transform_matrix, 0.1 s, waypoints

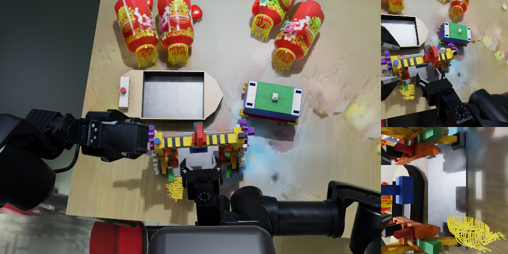R 307 -6 162, 67 4 -74, -6 100 0, 64. L 314 123 419, 11 -52 -85, -97 12 -19, 36. Camera 155 20 1162, 24 0 -97, 0 -100 0
right matrix: -0.736 -0.064 0.673 0.307 -0.047 0.998 0.043 -0.006 -0.675 0.000 -0.738 0.162; gripper: 0.064
left matrix: -0.199 -0.974 0.105 0.314 -0.847 0.117 -0.519 0.123 0.494 -0.192 -0.848 0.419; gripper: 0.036

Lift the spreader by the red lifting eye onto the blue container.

right matrix: -0.736 -0.061 0.674 0.306 -0.043 0.998 0.044 -0.006 -0.675 0.003 -0.738 0.162; gripper: 0.065
left matrix: -0.007 -0.989 0.148 0.304 -0.815 -0.080 -0.574 0.166 0.580 -0.124 -0.805 0.392; gripper: 0.038
